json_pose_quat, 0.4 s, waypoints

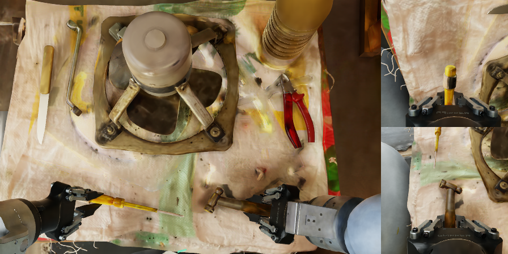R 280 -119 43, 9 46 -88, 99 -17 1, 21. L 296 151 45, 17 -41 -90, 95 -18 26, 18. Camera 304 -22 843, 15 1 -99, -1 -100 -1
{"right": {"position": [0.280, -0.119, 0.043], "rotation": [0.152, -0.740, -0.628, -0.187], "gripper": 0.021}, "left": {"position": [0.296, 0.151, 0.045], "rotation": [0.219, 0.764, 0.603, -0.062], "gripper": 0.018}}

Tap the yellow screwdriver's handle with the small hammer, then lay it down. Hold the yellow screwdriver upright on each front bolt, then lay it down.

{"right": {"position": [0.280, -0.120, 0.028], "rotation": [0.154, -0.741, -0.627, -0.186], "gripper": 0.000}, "left": {"position": [0.293, 0.152, 0.028], "rotation": [0.216, 0.763, 0.606, -0.065], "gripper": 0.000}}
